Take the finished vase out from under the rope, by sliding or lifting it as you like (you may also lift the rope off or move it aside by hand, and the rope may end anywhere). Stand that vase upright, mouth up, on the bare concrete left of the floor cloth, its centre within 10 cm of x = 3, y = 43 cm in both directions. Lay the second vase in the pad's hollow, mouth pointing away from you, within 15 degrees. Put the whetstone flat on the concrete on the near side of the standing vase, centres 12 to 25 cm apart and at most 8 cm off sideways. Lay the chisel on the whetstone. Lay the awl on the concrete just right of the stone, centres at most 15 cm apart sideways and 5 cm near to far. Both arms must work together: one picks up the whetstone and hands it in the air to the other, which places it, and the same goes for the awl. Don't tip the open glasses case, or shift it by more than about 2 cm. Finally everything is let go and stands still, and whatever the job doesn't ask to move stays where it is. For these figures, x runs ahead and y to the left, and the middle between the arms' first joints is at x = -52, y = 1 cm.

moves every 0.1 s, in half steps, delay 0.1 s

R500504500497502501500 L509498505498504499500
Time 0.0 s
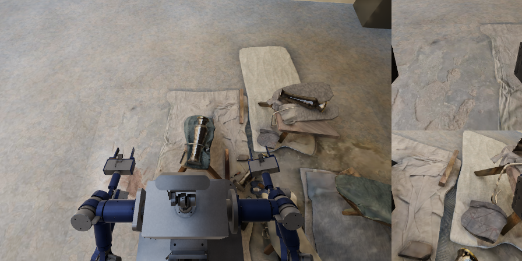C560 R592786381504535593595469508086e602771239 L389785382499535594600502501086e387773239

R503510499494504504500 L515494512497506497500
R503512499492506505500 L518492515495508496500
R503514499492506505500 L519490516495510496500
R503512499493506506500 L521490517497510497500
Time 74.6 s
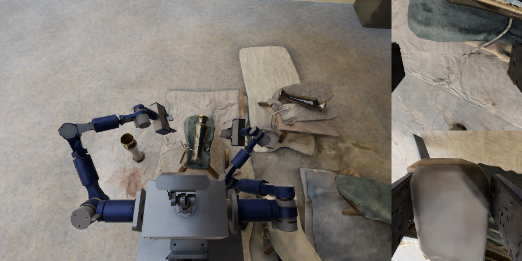C560 R547785408473586543494543410050e535755324 L465753406536589528525519405077e376672350

R479490505 L522498504500506506500
R477492504497498501490 L522498504500506506500
R475492503497498503490 L526496506502508505500
R474490505 L528496506502508505500
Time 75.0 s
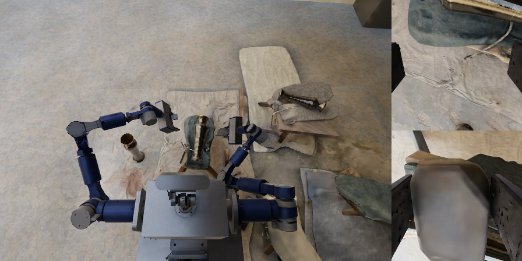C560 R542783409472587541495541409050e533753325 L470752407534590527519521404077e384672351

R474490505497498503490 L526498506502508507500
R474490505 L526496506502508507500
R474490505497498501490 L528496506502506507500
R477492504 L524498505500506504500
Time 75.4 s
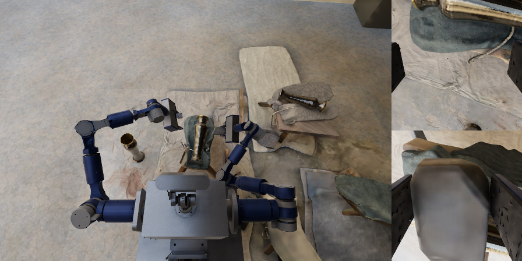C560 R536781410470587539495539408050e532750326 L476751409530592526513523404077e391672353

R477490504497500503490 L520498503500506504500
R475490503 L518498503500504504500
R474490505497498501490 L519498505500506504500
R474490505497496503490 L520498503500506504500
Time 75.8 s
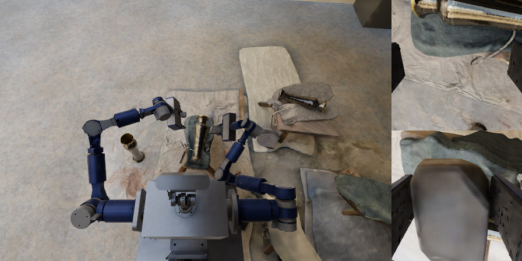C560 R531779411469588537495537407050e530748327 L480750410528592525508524403077e398673353

R474490505 L519498505502504505500
R474490505 L519498505502506505500
R480492503497498501490 L516498502501506503500
R479492505 L510500502
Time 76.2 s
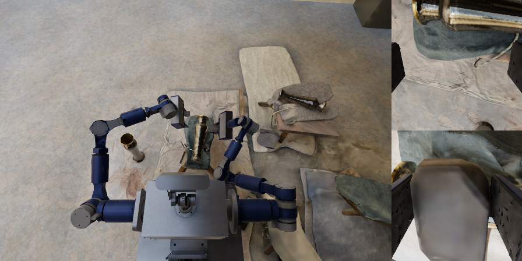C560 R526777412467588535497536407050e529745328 L484750411527593525503526403077e404673353

R474490505497500503490 L508500501499502502500
R473490504 L508498501
R474490505497498501490 L508500501501502503500
R474490505497496503490 L506500500
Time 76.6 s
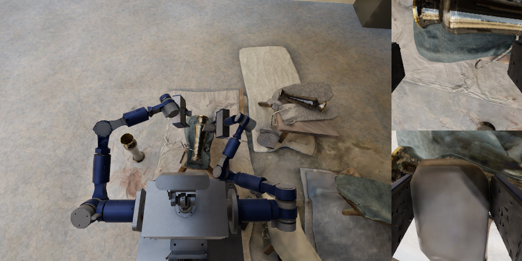C560 R521776413465588533497534406050e528742329 L486750412526593525502526403077e406674353

R474490505 L506498502
R480492503 L506498502499502502500
R478492502497498501490
R474490505495498502490
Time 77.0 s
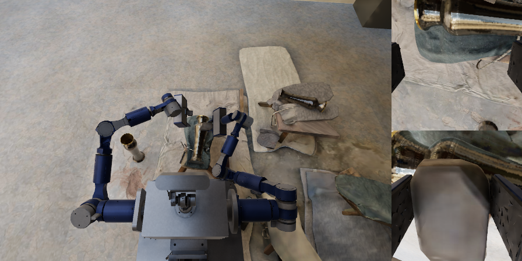C560 R516774414464588531498532405050e527739330 L487749412525594525500526403077e408674353

R474490505
R474490505497498503490
R475490503
R477490504
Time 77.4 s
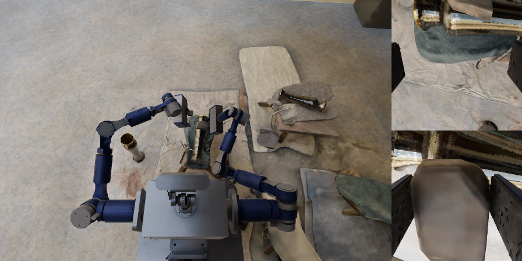C560 R510772414462588528499530405050e527736331 L487749412525594525500526403077e408674353

R479492505499498502490
R489494502
R489496502
R486494503497500501490
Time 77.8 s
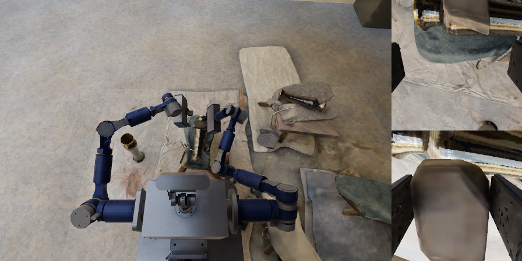C560 R507770415461588528499530405050e526734332 L487749412525594525500526403077e408674353

R486494503
R486494503
R489496502497500501490
R489496502
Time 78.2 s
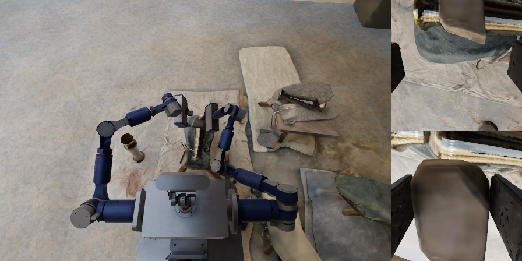C560 R504769416460588526499528404050e526733333 L487749412525594525500526403077e409674353

R490496503
R493496502
R493496502499498502490
R491496501
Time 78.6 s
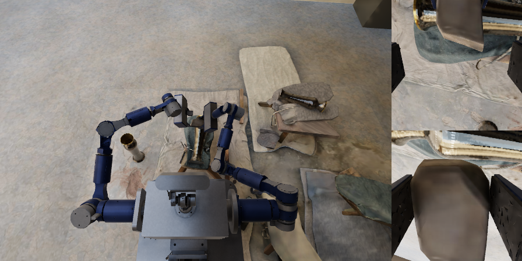C560 R502768416459588525500527404050e526732333 L487749412525594525500526403077e409674353

R491496501
R493498502
R495498502
R493498502
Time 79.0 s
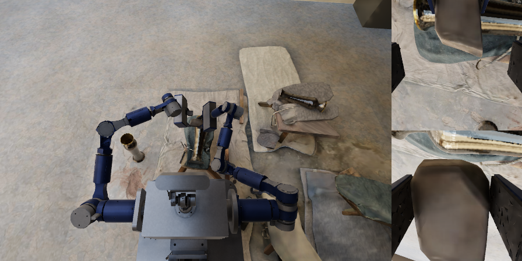C560 R501768416459588525500527404050e526731334 L487749412525594525500526403077e409674353

R491496501497500501490
R491496501
R493496502
R493498502
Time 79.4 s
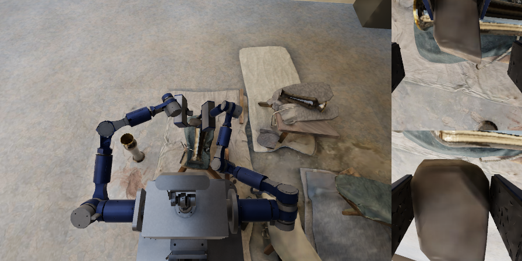C560 R499767417458588524500526404050e526730334 L487749412525594525500526403077e409674353

R497498501
hold
hold
hold
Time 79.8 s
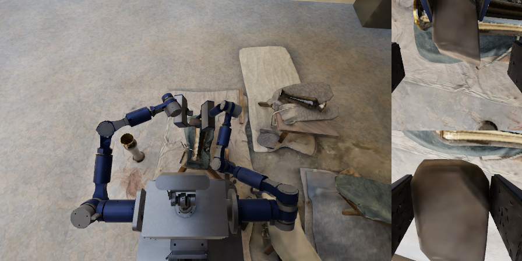C560 R499767417458588524500526404050e526729334 L487749412525594525500526403077e409675353

hold
L509520505
L515536510
L510528506
L509522505501498498500
L510522508
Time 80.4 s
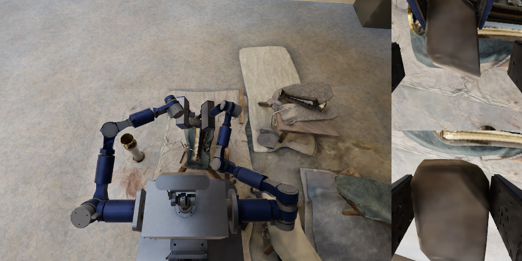C560 R499767417458588524500526404050e526729334 L490755414526593525501526403077e411678354

L509518505
L507516503
L505512504
L503510503
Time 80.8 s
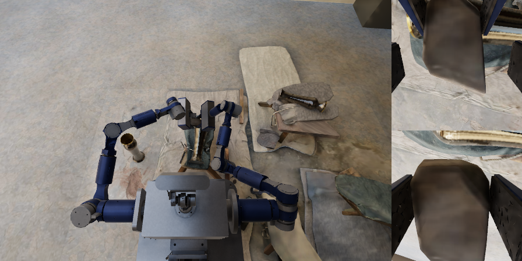C560 R499767417458588524500526404050e526729334 L491758414526593525501525403076e413680355

L504510501
L504508501
L501504503
L503506503
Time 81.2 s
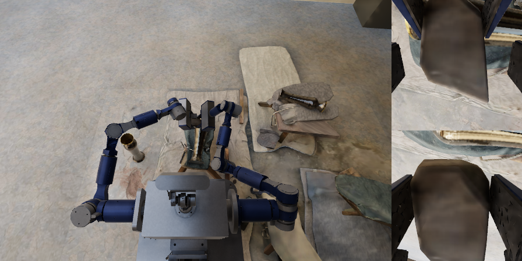C560 R499767417458588524500526404050e526729334 L492760415526593525501525403076e414682355

L504508501
L502504501502500501460
L500500500502500501460
L500500500500500500460
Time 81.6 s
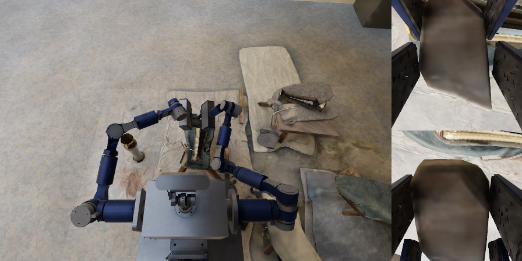C560 R499767417458588524501526403050e526729334 L492761415526593526502526404050e414682355

L500500500500500500460
L500500500500500500460
L500500500500500500460
hold
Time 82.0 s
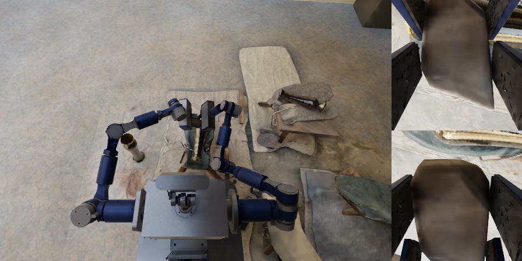C560 R499767417458588524501526403050e526729334 L492761415526593526501526404050e414682355

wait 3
L500500500500500500514
L500500500500500500506
hold
hold
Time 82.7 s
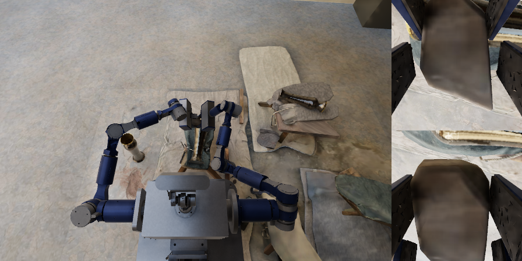C560 R499767417458588524500526403050e526729334 L492761415526593526501526404057e414682355

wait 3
L499502502
L499504502
L497506501
L497506501
L499504502500500500460
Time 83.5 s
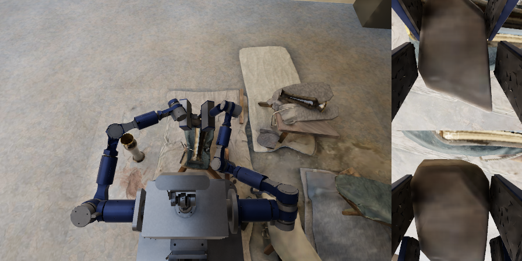C560 R499767417458588524500526403050e526729334 L492762415526593526501526404056e414682355

L500502500500500500460
L500502500500500500460
L500500500500500500460
L500500500500500500460
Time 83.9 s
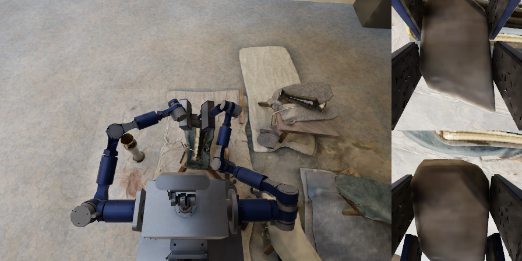C560 R499767417459588524500526403050e526729334 L492762415526593526501527404051e414683355

hold
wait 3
R498500499500500500520
R500500500500500500521
R500500500500498500513
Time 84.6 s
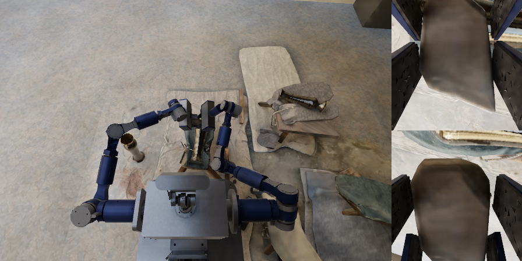C560 R498767417458588524500526403070e526729334 L492762415526593526501527404051e414683355

hold
hold
hold
R507496498 L498502499
R514492497 L495502496
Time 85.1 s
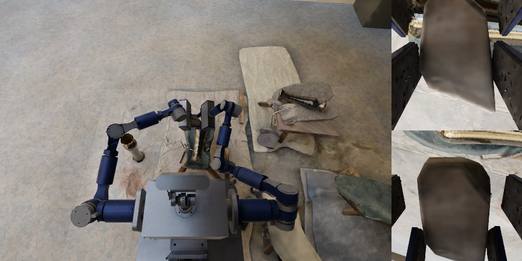C560 R499767417458588524501526403070e526729335 L491763415525593526501526404051e413683355

R523494496 L488504493499498497490
R526498493498500499500 L482504491500496496490
R526500493 L480504490
R526498495499500497500 L482504491499498497490
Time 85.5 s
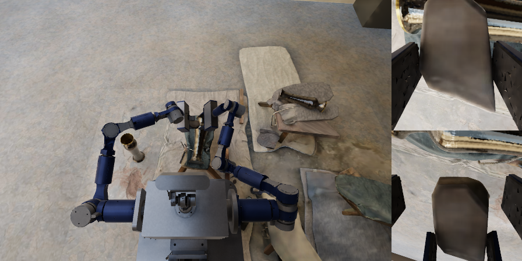C560 R504765416458588523501526403070e527730335 L488764413527593525503526403051e408681356

R526502493 L481506488500496496490
R526506493497498497500 L477508487500496496490
R526506493 L475508486499496497490
R526506493 L476506489499496497490
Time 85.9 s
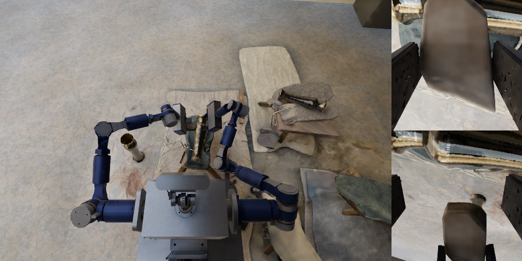C560 R509766414460589522502524403070e528731336 L484766410528592526507525403051e401680356

R526506493497500497500 L477506487500496496490
R526506493 L477506487
R517504496 L486504492
R515506495498500499500 L486504492499496497490
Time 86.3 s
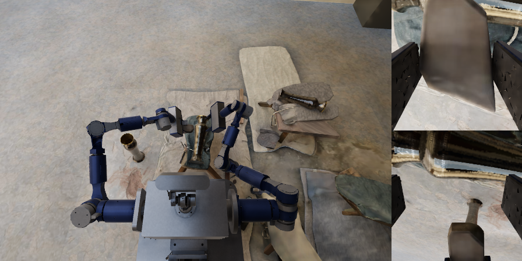C560 R514767413461590521502523403070e530732337 L480767408530592526509524403051e395678355

R520508493497500497500 L478506489500496496490
R524510494 L477508487500496496490
R526510493499498497500 L477506487
R524510492497498497500 L477506487500496496490
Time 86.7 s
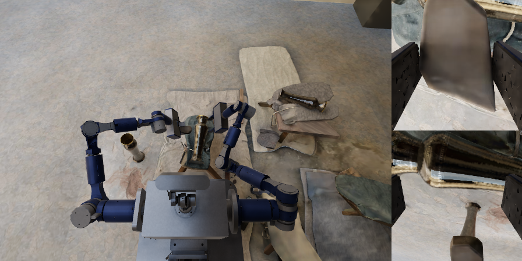C560 R519769411463591519503522402070e531734338 L475769405531591526513523404051e389677355

R524510494 L477506487500496496490
R521508495498500499500 L478506489
R522508493497500497500 L480506490499496497490
R524510492 L479506488500496496490
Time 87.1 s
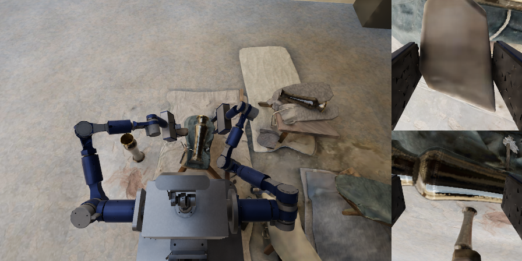C560 R524770410464592517504520402070e533735339 L471770402533590527517522404051e383677354

R526510493497500497500 L477508487500496496490
R524508492 L477508487
R524508492499500497500 L477506487500496496490
R524510494497500497500 L477506487500496496490
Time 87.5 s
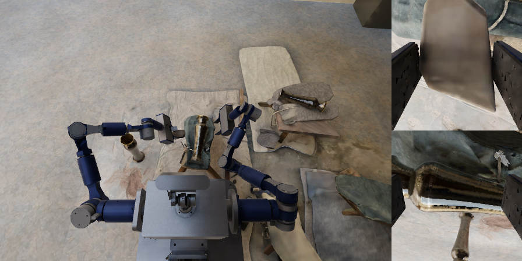C560 R529772408466593516504519402070e535737339 L466772399535589527520521404051e377677352

R521508495 L480506490501496498490
R522508493498498499500 L480506490500496496490
R524510492497498497500 L479506488
R526510493 L477508487499496497490
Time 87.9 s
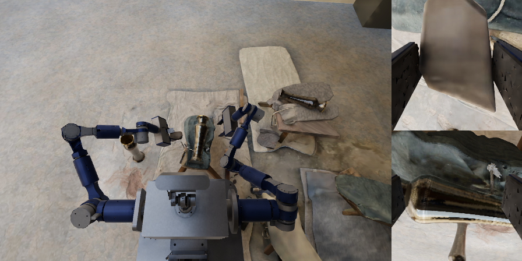C560 R534774407468594514505516401070e538739340 L461773397537589528523521405051e371677350

R524510494499500497500 L478508485500496496490
R524510494 L477506487500496496490
R524510492497500497500 L476506489
R520508493 L481506488499496497490
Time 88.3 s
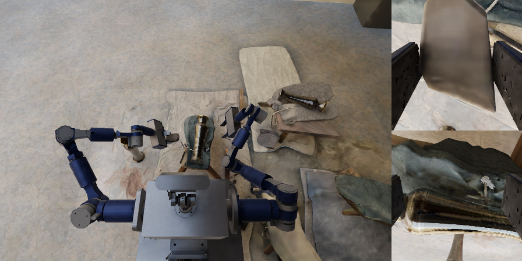C560 R539776406470595513505515401070e540741341 L456774394538588529526520406051e365679348

R520510493498498499466 L481506488500496496490
R521512491497498497466 L479506488500496496490
R521512489497498497487 L477508487
R520512488 L477508487500496496490
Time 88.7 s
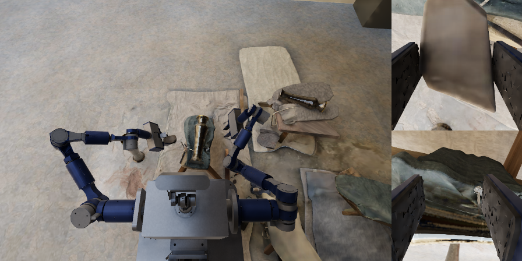C560 R544779404472595510507513401038e542742341 L452776391540587530529518406051e358681346

R519514490499500497500 L477508487500496496490
R521514491497500497500 L477508487500496496490
R518510492 L481506488
R514512491499498497500 L480508490499496497490
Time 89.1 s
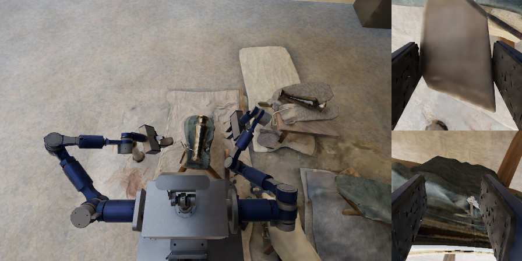C560 R548781402473596509507512401037e544745340 L447777388542586530533517407051e352685343

R514516486497496497500 L478512489499494497490
R515518484497496497500 L478512489499492497490
R514518486 L479512488500492496490
R514518486499498497500 L476512489500494496490
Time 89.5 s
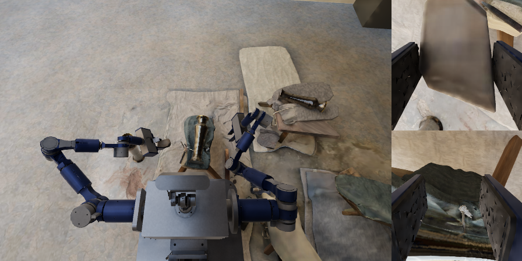C560 R551785399475597507510510401037e545748339 L443780386542585532538516409051e347689340

R515518484498498495500 L476512489499494497490
R511514487 L482510491
R510516487499498497500 L483512493499494497490
R510518485499496497500 L481516493499490497490
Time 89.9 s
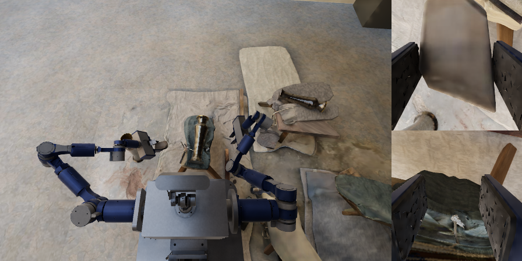C560 R553788396478597506511509401037e546751337 L439782384542584533542514411051e341694336

R510520485 L480518490499490497490
R510520485499496497500 L480518490499492497490
R511520483 L480518490499492497490
R511520483497498497500 L480516490499490497490
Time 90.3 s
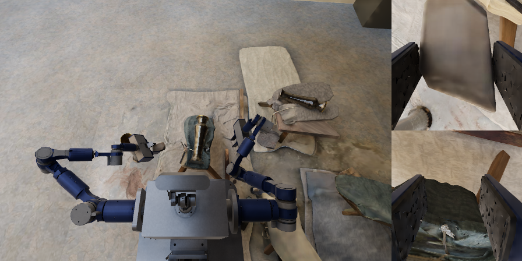C560 R556793392479598505514508401037e547754335 L435786382542584536549513414051e338699332

R510516487 L483514493498492499490
R508516486499496497500 L483516493498492499490
R510518485 L482516491499490497490
R511518483499496497500 L480518490499490497490
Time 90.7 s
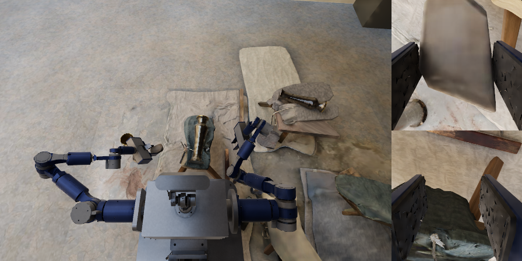C560 R558796389481598503516506401037e547757332 L431789380540583538555511417051e334704329

R511520483498496495500 L479520492498490499490
R510520485 L479520492498490499490
R510520485499498497500 L479518492499490497490
R510516487 L484516492499492497490
